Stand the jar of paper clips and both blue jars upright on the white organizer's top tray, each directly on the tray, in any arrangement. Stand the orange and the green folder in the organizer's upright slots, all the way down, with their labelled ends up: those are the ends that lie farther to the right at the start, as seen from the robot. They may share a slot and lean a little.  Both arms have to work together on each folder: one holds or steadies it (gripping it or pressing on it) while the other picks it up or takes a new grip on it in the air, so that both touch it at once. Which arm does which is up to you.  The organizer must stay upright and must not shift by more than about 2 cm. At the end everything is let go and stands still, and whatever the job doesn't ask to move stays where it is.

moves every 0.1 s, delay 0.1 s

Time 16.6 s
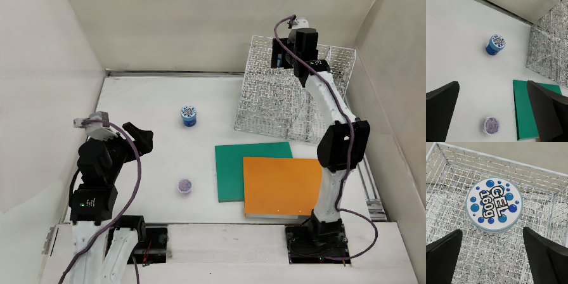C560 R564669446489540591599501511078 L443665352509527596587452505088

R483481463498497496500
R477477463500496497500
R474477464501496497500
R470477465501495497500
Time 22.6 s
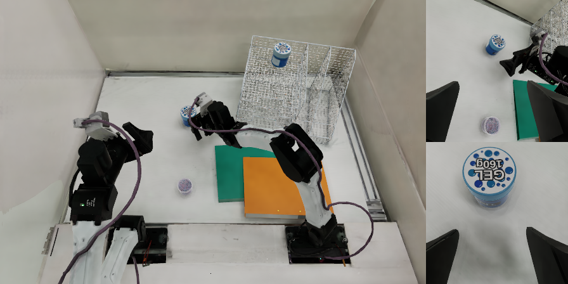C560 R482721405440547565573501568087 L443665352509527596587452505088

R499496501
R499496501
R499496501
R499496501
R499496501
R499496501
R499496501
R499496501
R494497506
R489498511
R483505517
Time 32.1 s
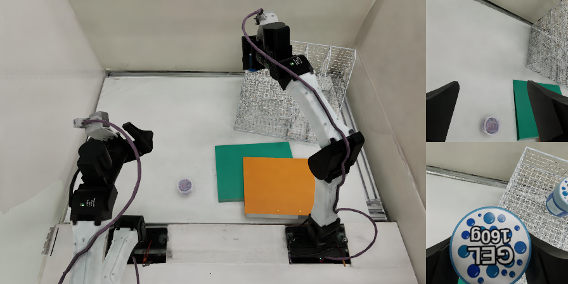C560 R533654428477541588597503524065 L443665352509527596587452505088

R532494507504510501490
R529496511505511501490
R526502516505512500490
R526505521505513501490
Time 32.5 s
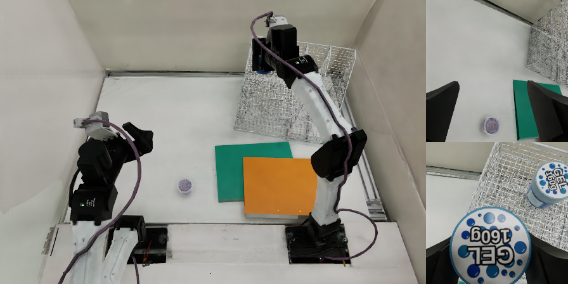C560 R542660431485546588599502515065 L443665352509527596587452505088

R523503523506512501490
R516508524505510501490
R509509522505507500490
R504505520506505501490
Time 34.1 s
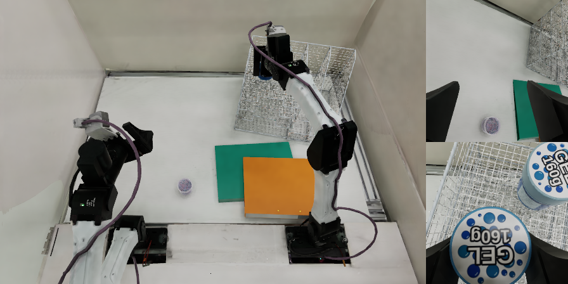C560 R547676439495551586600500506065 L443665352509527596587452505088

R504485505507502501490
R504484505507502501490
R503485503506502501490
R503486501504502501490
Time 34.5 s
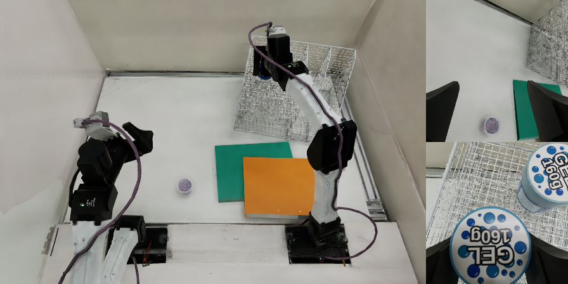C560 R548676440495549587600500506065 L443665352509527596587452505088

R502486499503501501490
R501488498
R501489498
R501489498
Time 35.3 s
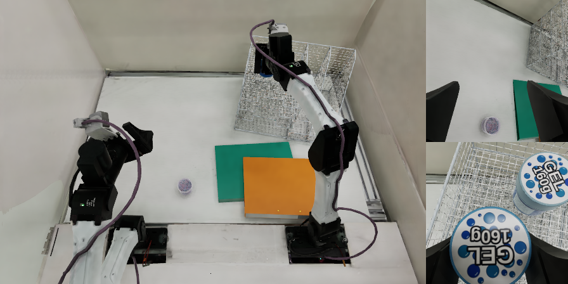C560 R548672440496546589600500504065 L443665352509527596587452505088

hold
R499498501502500501490
R499497502504500501490
R499507501502500500490
R500518499499500500490
R500522499
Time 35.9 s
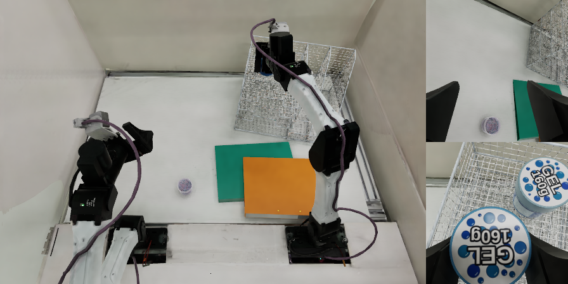C560 R548671440495544590600501504065 L443665352509527596587452505088

R499522500497500499490
R499517501498500499515
R499516501498500499515
R499516500498500499513
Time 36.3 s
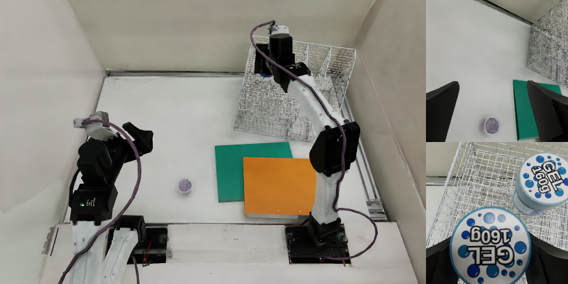C560 R548671440495543590600502504078 L443665352509527596587452505088

R499520499496500499500
R500524497494499498500
R500523497494499498500
R499519498495499498500
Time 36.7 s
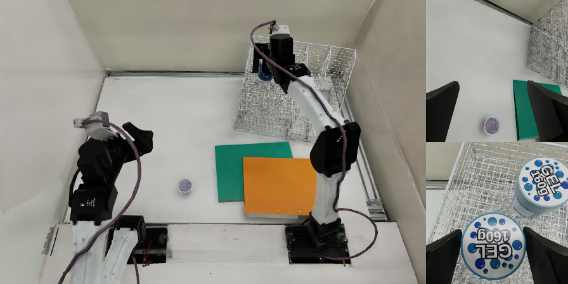C560 R549673440496543590600501504079 L443665352509527596587452505088

R498506489496499499500
R498495479496499499500
R495488467496496499500
R494477457498493499500
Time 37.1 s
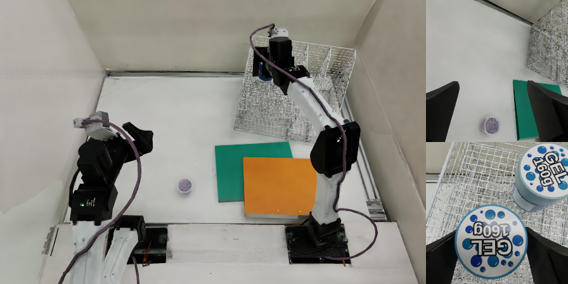C560 R549675438496546589600500504079 L443665352509527596587452505088

R490469452500490499500
R487468451502488499500
R486475456501487499500
R485487456500486498500
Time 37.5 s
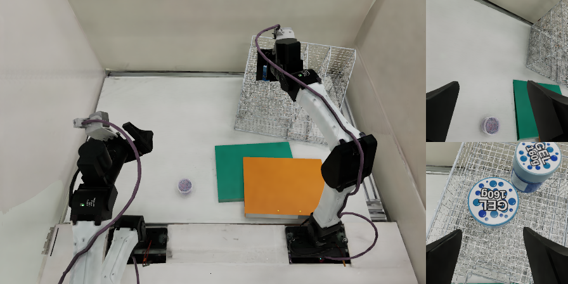C560 R549664423490543590599501510079 L443665352509527596587452505088

R483493456500485498500
R482497455500484498500
R478498455501484499500
R475498456502483500500
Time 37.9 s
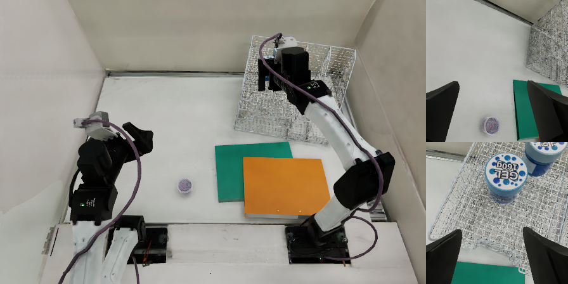C560 R547662412482544588598500519079 L443665352509527596587452505088

R472502458502484500500
R468508461502483500500
R467512464502484500500
R466514465502484500500
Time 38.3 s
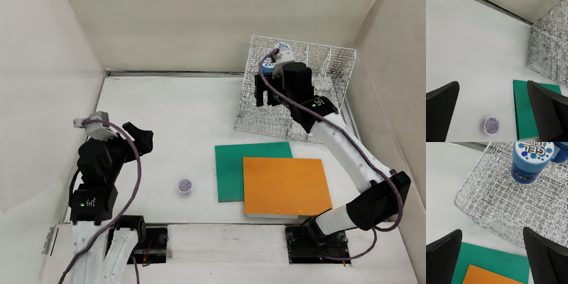C560 R541663398471543586595500532079 L443665352509527596587452505088

R465515467502484500500
R464515469502485500500
R464516470502485501500
R464520471501485500505
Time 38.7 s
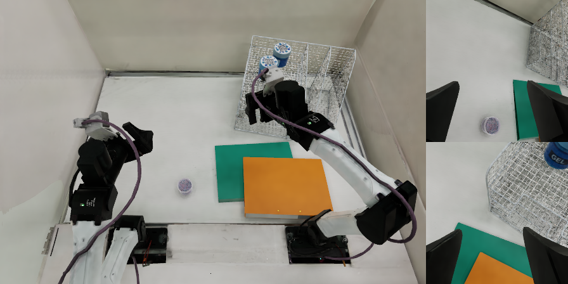C560 R531670385459543580589500546079 L443665352509527596587452505088

R465522473501485500505
R465523473500485500500
R472516481501488500500
R471516481501488500500
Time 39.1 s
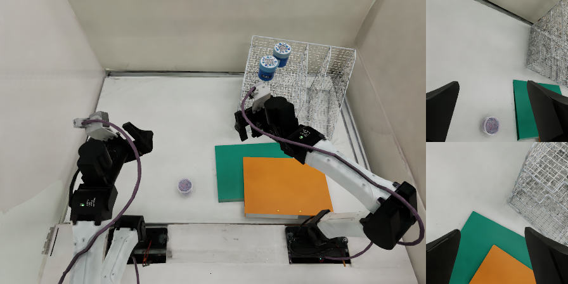C560 R523679376450545574583500556083 L443665352509527596587452505088

R470517480501487500500
R465522476501485500500
R470519479501487500500
R469518479501486501500
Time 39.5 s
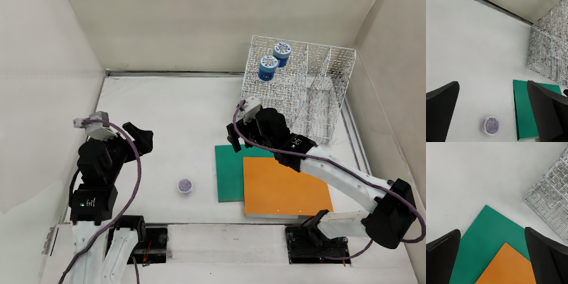C560 R515685369443546568577500564083 L443665352509527596587452505088

R467518478502485501500
R462523473501483501500
R467521477501486500500
R468523477501486501500
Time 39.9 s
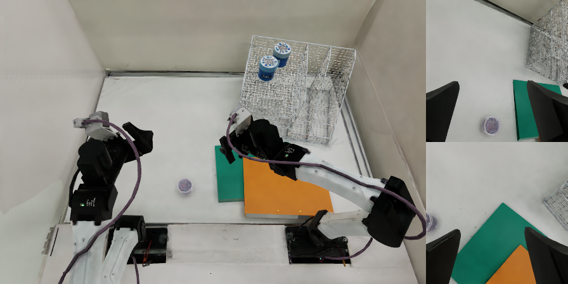C560 R509690363436544563570501571083 L443665352509527596587452505088

R469524476501486501500
R466527472501485501500
R472521478501487500500
R472521478501487501500
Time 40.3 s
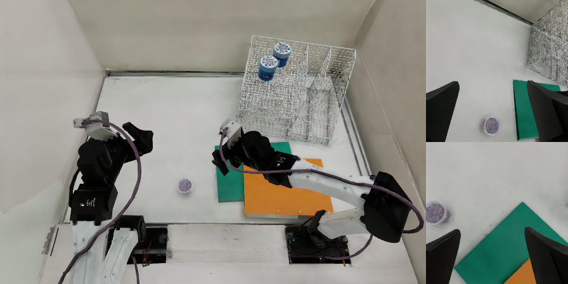C560 R502697356429544555562501579083 L443665352509527596587452505088

R473522476502487502500
R469527470502486502500
R470534466501485501500
R472533467501486501500
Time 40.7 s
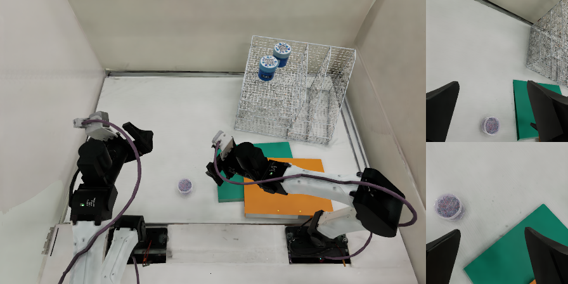C560 R495704348424543548554501584083 L443665352509527596587452505088

R475530469501487502500
R479521476501490502500
R482518479501491502505
R485516482501492501505
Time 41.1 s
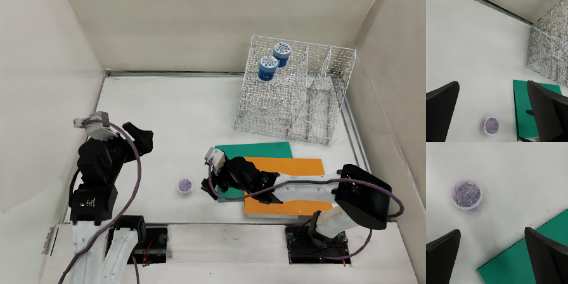C560 R490713340420544540546501589083 L443665352509527596587452505088

R488518482501492500500
R490520482500493499500
R492518484500493499500
R492515486500494499500
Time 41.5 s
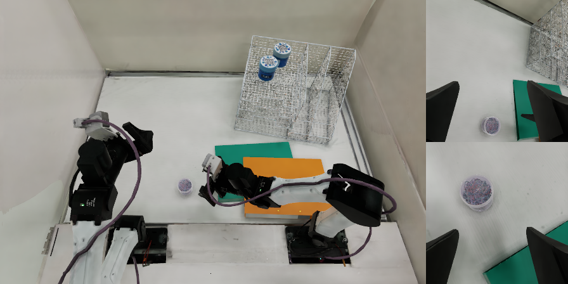C560 R488717336418543537542502591087 L443665352509527596587452505088

R493511489500495499500
R494512490500495498500
R496514490500495498500
R497517490499495497500
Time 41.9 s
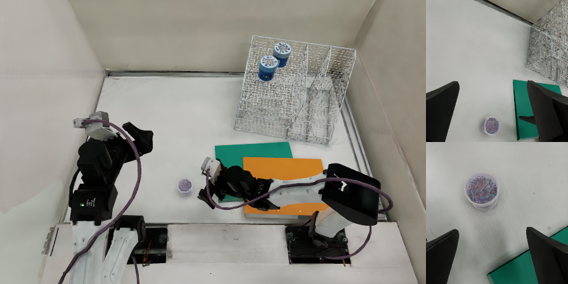C560 R487718335417543536540502591087 L443665352509527596587452505088

R498519489499495496500
R497515490499496497500
R496511491500496498500
R496509492500496498500
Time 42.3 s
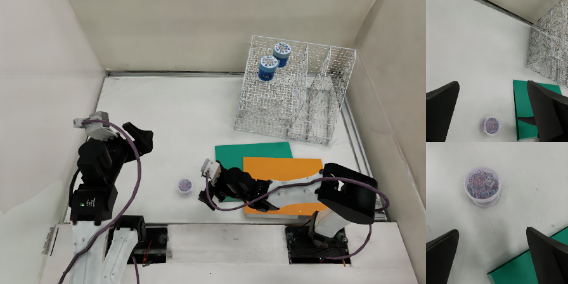C560 R488721334417544535540501592087 L443665352509527596587452505088

R496509493500496498500
R497509493500496498500
R497509493500496498500
R497508494500496498500
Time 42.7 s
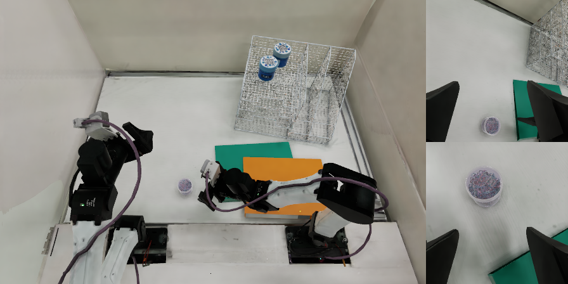C560 R487722333417544534539501592087 L443665352509527596587452505088

R498505496
R499501498
hold
hold
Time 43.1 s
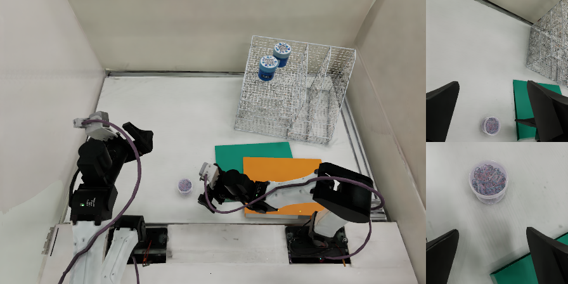C560 R487723332417546532536501593087 L443665352509527596587452505088

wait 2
R488491505501501504500
R476484509502501507500
R467491512502501506500
R460497514502500505500
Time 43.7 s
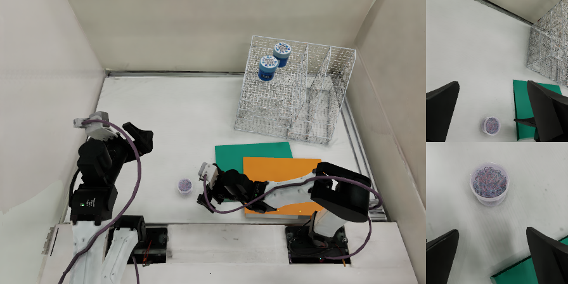C560 R485723332416545532536501593087 L443665352509527596587452505088

R459505514501500503500
R462512513500500501500
R464510513
R466505512500500501500
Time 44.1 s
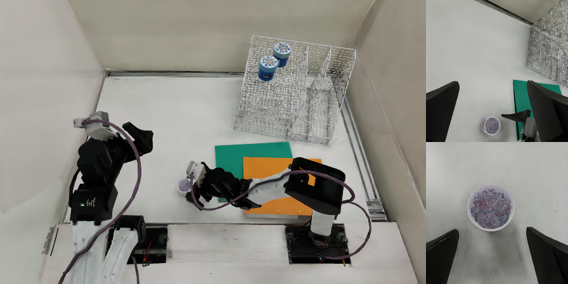C560 R475729336417545532536501593087 L443665352509527596587452505088

R471499510
R475494509
R486497505
R495501502499501500500
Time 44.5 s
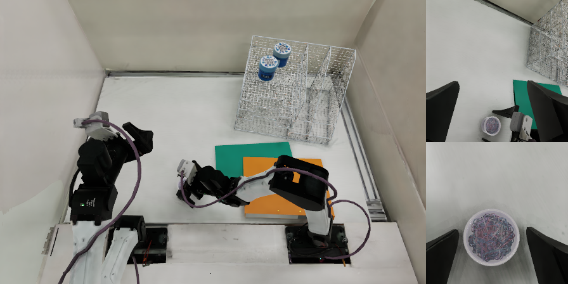C560 R467730339416544532536501593087 L443665352509527596587452505088

R498502500499501499492
R497501501499501499492
R497501501499500500490
R497501501499500500495
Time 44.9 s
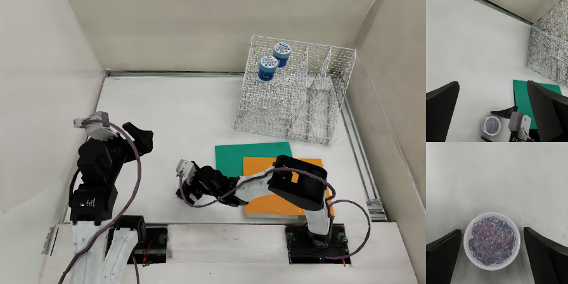C560 R467731339416545531535501594079 L443665352509527596587452505088

R496501501499501500492
R496500502500501500495
R495499503500501500492
R495497502500501500495
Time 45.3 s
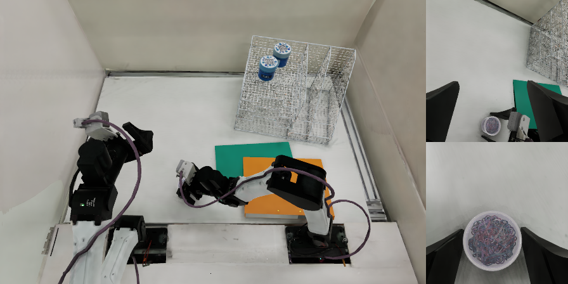C560 R467732338416545531535501594071 L443665352509527596587452505088

R496498501500501500492
R500501500499500499495
R501502500499501499470
R501502500499501499472
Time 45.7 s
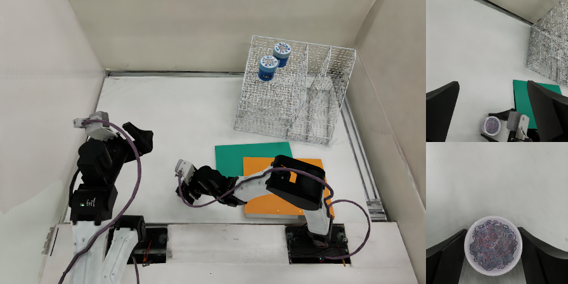C560 R466731339416545531535501594060 L443665352509527596587452505088

R501502501499501499481
R501502500499500499482
R501502500499500499482
R501502500499500499482
R504491506499504498490
R508482512498507497490
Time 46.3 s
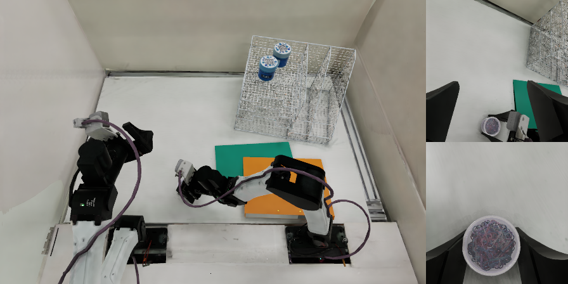C560 R466731339416545531535501594055 L443665352509527596587452505088

R513469517499510497490
R518456521500512499490
R515453520501511502490
R513444525503511506490 L505504500498502497500
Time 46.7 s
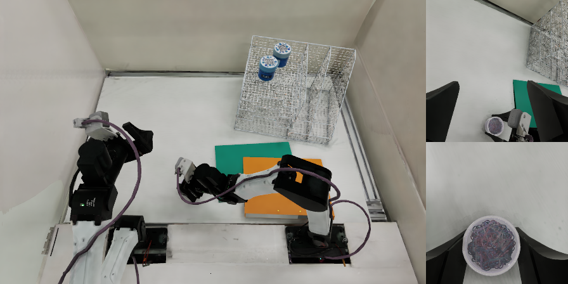C560 R469729339421552533540501592055 L443665352509527596587452505088

R514441527504512507490 L510508500497503495500
R517441527504512506490 L515512501496505493500
R520439529504513506490 L520516501495507493500
R521438531504513507490 L524519502495509492500
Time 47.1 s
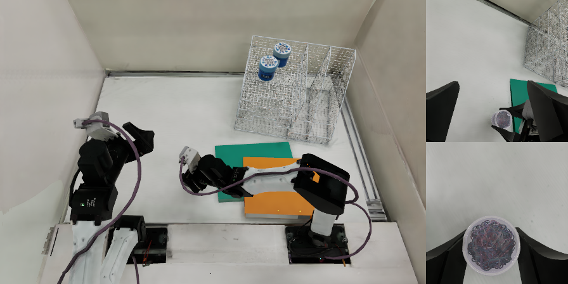C560 R474718345424550540547501588054 L444666352512528595586449505088

R524441532504514506490 L527517502495510492500
R521452527504512505490 L522512503497508493500
R523454526504512505490 L527513502496509492491
R525454525504511505490 L531517501496511492491
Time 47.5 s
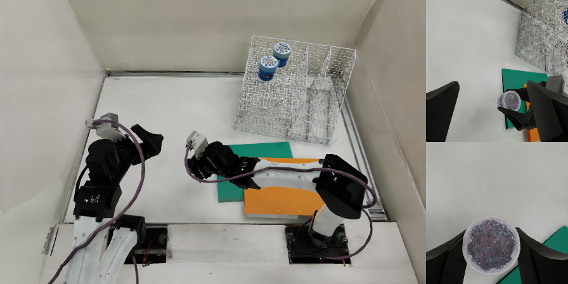C560 R479706352427548549556500583054 L450671352521533592582443502087

R529450528504512505490 L538522500494513490494
R523452525504511506490 L529517501495510492500
R524450526505511506490 L530516500495510491496
R526453525504511506490 L532516499495510491500
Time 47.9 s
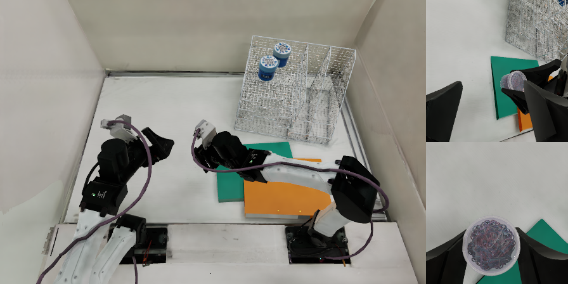C560 R486698358431547555562500578054 L459677352533537587578437498080

R532454527504512505490 L538521496494513490500
R527458523504510505490 L531517497495510492500
R528456523505510505490 L529516496495510491495
R529456522505510505490 L531514494495510491495
